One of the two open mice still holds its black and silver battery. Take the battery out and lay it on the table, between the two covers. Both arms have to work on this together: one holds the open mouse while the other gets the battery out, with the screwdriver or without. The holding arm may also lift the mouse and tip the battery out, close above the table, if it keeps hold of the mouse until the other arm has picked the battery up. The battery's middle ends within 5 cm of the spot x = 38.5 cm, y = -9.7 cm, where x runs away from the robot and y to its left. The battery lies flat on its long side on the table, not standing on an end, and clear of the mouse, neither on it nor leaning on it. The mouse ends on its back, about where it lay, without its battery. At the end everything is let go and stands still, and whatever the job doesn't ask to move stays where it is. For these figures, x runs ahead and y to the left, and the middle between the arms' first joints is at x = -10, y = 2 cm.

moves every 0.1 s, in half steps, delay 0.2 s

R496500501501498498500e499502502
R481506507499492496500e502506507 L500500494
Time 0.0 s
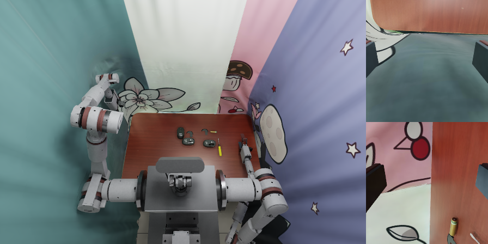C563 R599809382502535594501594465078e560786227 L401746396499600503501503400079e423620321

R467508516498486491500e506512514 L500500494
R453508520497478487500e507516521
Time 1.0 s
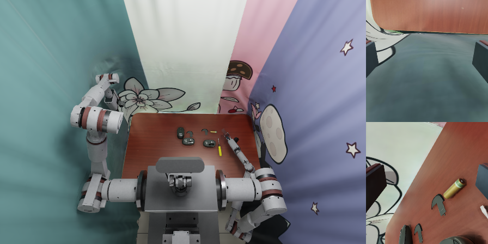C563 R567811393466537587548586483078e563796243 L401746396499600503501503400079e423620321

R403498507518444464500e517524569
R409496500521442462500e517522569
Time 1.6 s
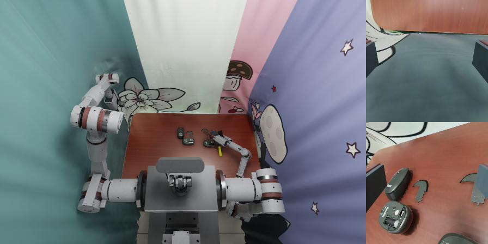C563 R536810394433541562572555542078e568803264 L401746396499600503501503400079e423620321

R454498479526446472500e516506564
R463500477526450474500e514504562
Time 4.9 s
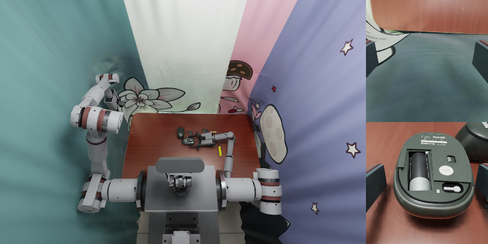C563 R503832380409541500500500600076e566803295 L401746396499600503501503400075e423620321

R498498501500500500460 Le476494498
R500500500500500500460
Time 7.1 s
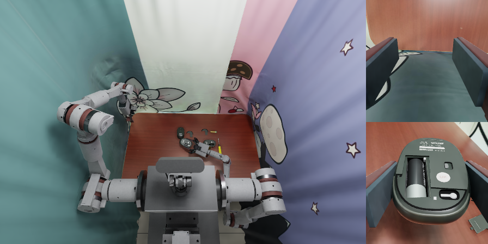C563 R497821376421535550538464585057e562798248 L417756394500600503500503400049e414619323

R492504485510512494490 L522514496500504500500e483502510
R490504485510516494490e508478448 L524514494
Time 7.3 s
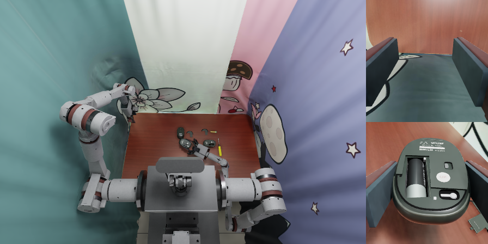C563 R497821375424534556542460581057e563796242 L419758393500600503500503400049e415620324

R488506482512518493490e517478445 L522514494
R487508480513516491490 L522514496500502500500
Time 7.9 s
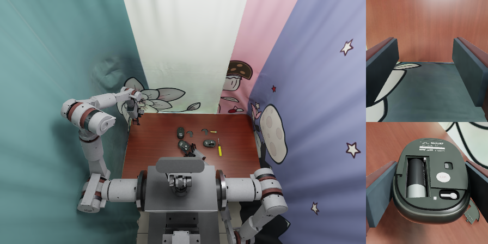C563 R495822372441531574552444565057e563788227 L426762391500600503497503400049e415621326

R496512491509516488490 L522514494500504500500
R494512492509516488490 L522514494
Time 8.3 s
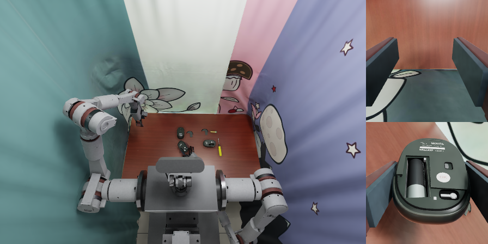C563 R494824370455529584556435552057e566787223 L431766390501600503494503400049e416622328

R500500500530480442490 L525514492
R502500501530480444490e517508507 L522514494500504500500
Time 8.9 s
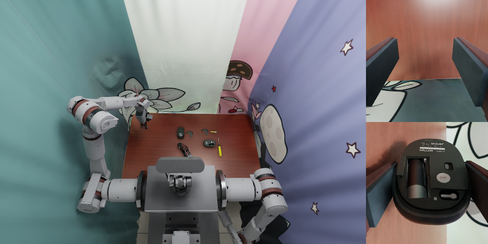C563 R493825369456529585495405530057e570788224 L438770388501600504489504401049e417624330

R500498500530480442490 L523514492500508500500
R500498500530480442490 L521514493500506500500
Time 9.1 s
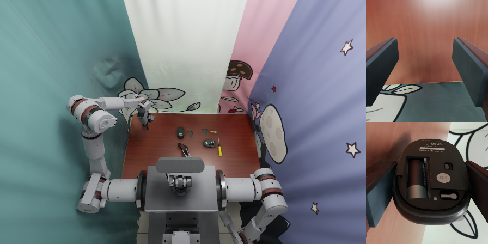C563 R493825369457529585470406517057e572789224 L440772387502600504488504401049e416624332

R500500500531480440490 L523514492502506499500e495506511
R500500500530480442490e525512513 L523512492502506499500e491506512
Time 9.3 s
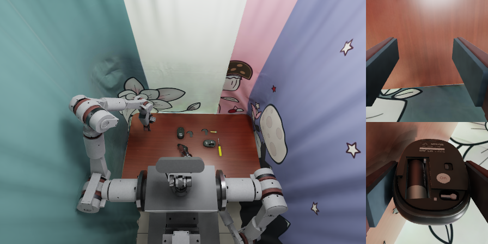C563 R493825369457529585448414503057e572789225 L442774386502600503485504401049e417625332

R500498500516490471490e524512513 L525512490501506498500
R501496502504498493490 L523514492500506500500
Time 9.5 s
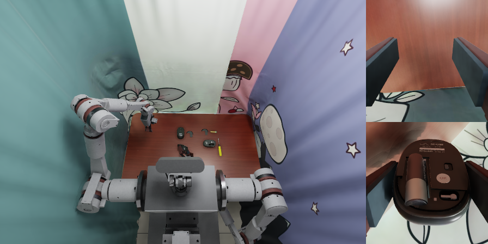C563 R493825369457529585430429489057e574790226 L445775385502600504483505402050e418625333

L521512491500506500500
L523512492501508498500e494508513
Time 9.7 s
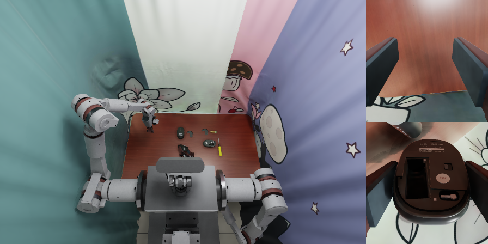C563 R494825369457529585425436484057e576791227 L447777385503600504481505402050e418626334

L523514492501508498500e491508516
Re514508508 L524514490501508498500
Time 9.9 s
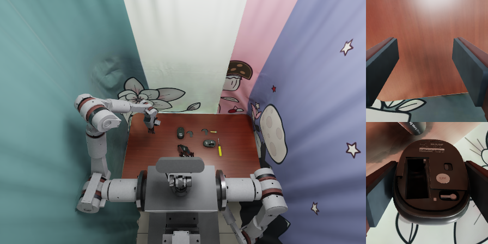C563 R493825369457530585425436484057e576791227 L449778384503600504478505403050e419627335

R502488501498502506490e513506506 L519510493501506498500
R500474500498502508490 L514506494500504500500
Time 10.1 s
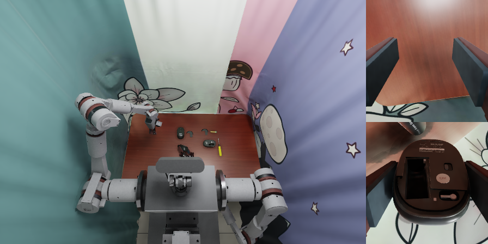C563 R493825369457529585425436484057e577792227 L452780383504600504475505403050e419628336

R498472499495502509490 L514506495500504500500
R500472500494504509490 L516506496501506498500e486506513
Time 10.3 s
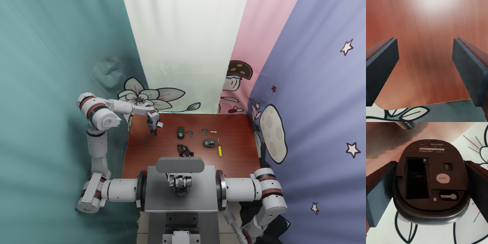C563 R493823369456529585426434484057e578792227 L453781382504600504474505404050e420628337

R500472500494504509490 L514506495e484506514
R500480500496502507490e502500499 L512504495
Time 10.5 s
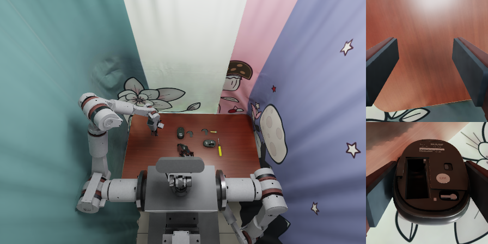C563 R493820369456529585429431487057e577791227 L454782381504600504472505404050e421629338

R500494500486510529490 L516508494501506498500
R500500500473518555490 L523512492501510498500
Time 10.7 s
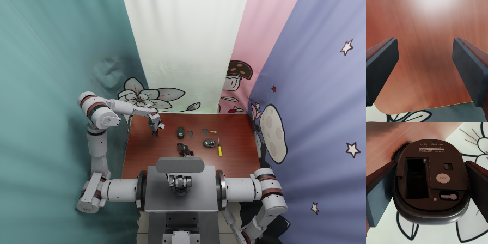C563 R493817369456529585431428489057e576791226 L456782381505600504471505404050e419630339

R501502498470520558490 L523512492501510498500
R501502498470520556490 L521512491502508499500e496510514
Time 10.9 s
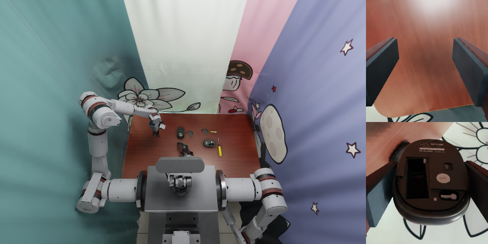C563 R493816370456528585443418498057e575790225 L457784380505600504469506405050e420630339

R499502498469520560490 L522512489501508498500e496510515
R498500499470520558490 L524512488501510498500
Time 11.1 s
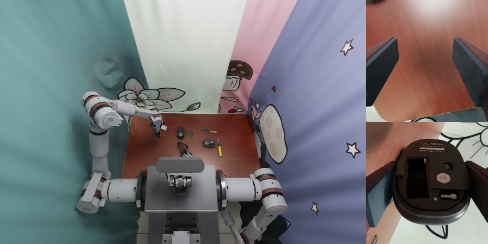C563 R493816369456528585464407512057e573789224 L460785379505600504465506406050e421631340

R498502499470520556490 L524512490501510498500
R497500497469520560490 L524512488501512498500e498512514
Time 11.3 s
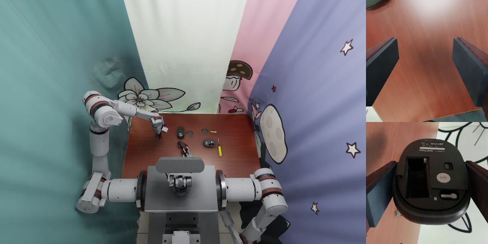C563 R494816370456528586489404526057e571788223 L462787378506600504462506408050e422632342

R497502497470518558490 L522514487501510498500
R496500499470518556490 L524512490501510498500
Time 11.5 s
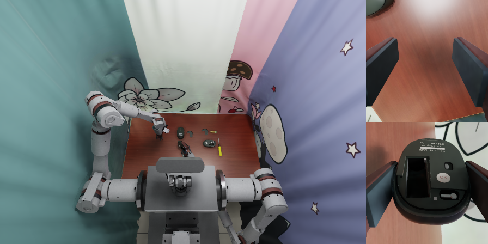C563 R494816370457528586513408537057e568786222 L464788377507600504458507409050e423633342

R496500499470518558490 L522512489501510498500
R495500496470518558490 L524512490501510498500
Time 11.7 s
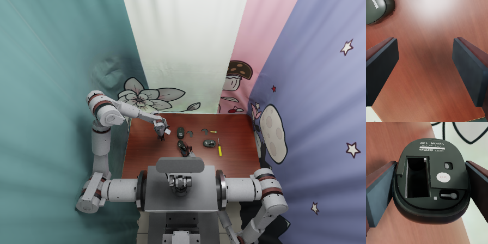C563 R494816370457528586537419545057e567785221 L466790376508600504455507411050e423634344

R498500501480500534490 L524512490501512498500e498514516
R500500506490482514490 L524512488501512498500e493514519
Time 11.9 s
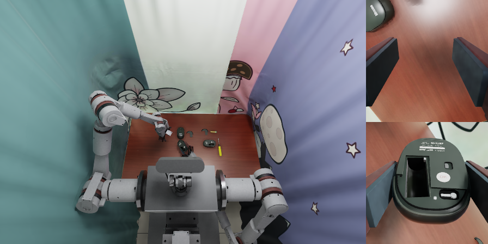C563 R494816370457528586558436550057e565785221 L468791374508600504452507412050e425635344

R508498510492480508490 L522512487501512498500
R508500510492480506490 L522512487501512498500
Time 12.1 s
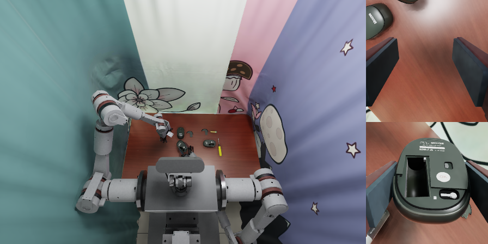C563 R493817370452529582563446556057e565786222 L471793373509600504448508415050e425637346

R507502512490480508490e550540551 L524512488501512498500
R508504510490480506490 L524510488503512497500e496514515
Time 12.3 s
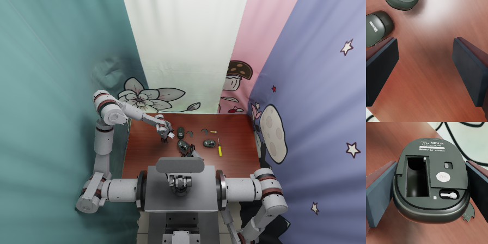C563 R494817371444530577560450563057e570789226 L473794372509600504445508417050e426638347

R510502515490476506490 L522510487503512497500e491514518
R512508516483472508490 L523512485501514498500
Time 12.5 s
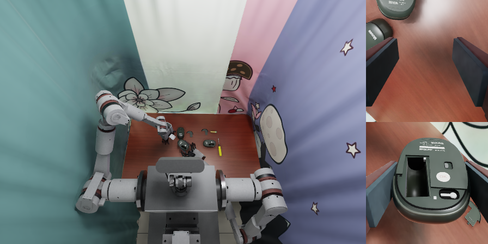C563 R495817372438531572557455569057e575793231 L475796371510599504441509420050e427639348

R516510519482472505490 L522512487501512498500
R516512519482472504490 L524510488501512498500
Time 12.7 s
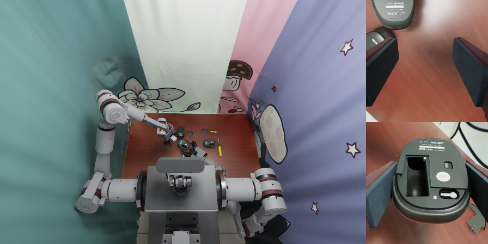C563 R495817373429531563551461577057e580798239 L477797369511599504437510423050e427641349

R516516519482472504490 L522510487501514498500e493518519
R517518521483472502490 L524512488501514496500e487522524
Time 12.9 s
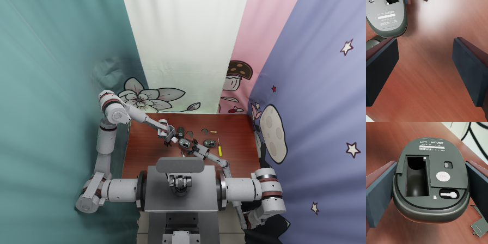C563 R496817375422533553543468584057e586802249 L479798368511599504434510426050e428642350

R516522517484476500490 L525512484499514496500
R513520514484480498490 L523510485501514498500
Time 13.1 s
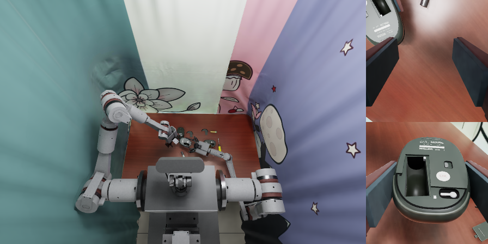C563 R497818376415533541534475590057e590805260 L481800367512599504429511430050e428644352

R509518511486482496490 L520508489501512498500
R509518511488484497490 L517508490501510498500e485520523
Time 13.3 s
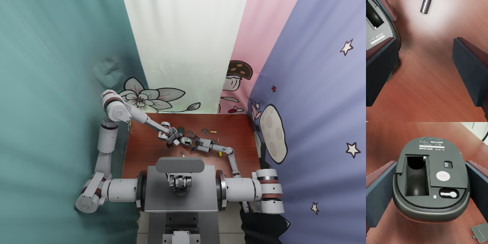C563 R499819378412534532527480594057e593806269 L483801365513599503426511434050e428646353

R509522506487486494490 L517506490501510498500e478524527
R509520506489488495490 L517506490499510496500
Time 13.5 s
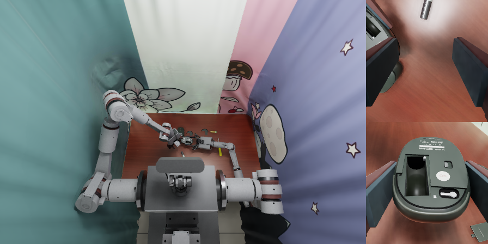C563 R500820379410535525520484597057e595806276 L485803364513599503423512437050e429647354

R507518504489488495490 L517504492501508496500
R506516502491492495490 L510502494
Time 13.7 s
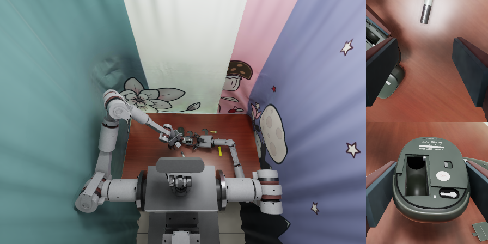C563 R500821380409536518515488598057e596806282 L486804363514599502421512440050e428650357

R505516504493494494490 L509502496501506498500e474524526
R506522500491490494490 L512502495501506498500e466532534
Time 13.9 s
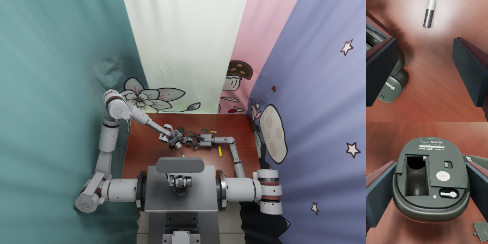C563 R500822380408536514511491599057e597806286 L488804362515599502419513442050e427651357

R506520502491490494490 L515504492499504498500
R508520502491492494490 L512502493499506498500
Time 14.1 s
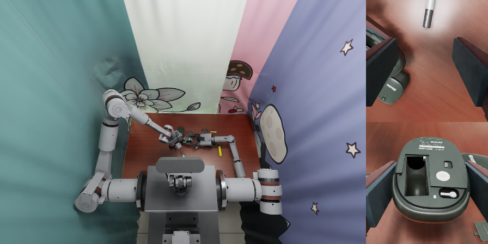C563 R500823380408537510508493599057e597806289 L488805362515599502418513445050e426653359

R506518500491492494490 L509500496501506498500
R506518500491492494490 L509500496e483520518
